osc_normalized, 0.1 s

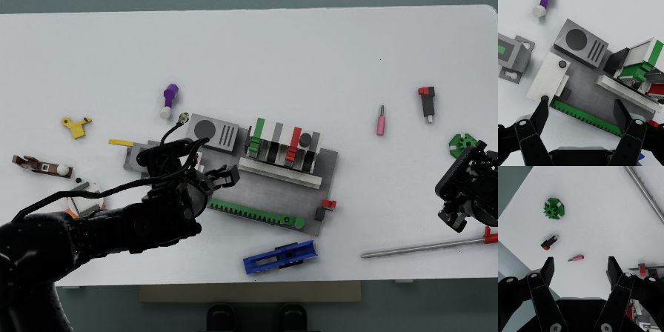R 371 -343 203, 36 -1 -93, -75 60 -29, 72. L 399 106 145, 39 -14 -91, 19 -96 23, 80. Camera 186 27 1243, 21 0 -98, -1 -100 0

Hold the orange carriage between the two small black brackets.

[0.000, 0.000, 0.000, 0.000, 0.000, 0.000, -0.64, -0.036, 0.099, -0.019, -0.067, 0.056, 0.126, -0.83]
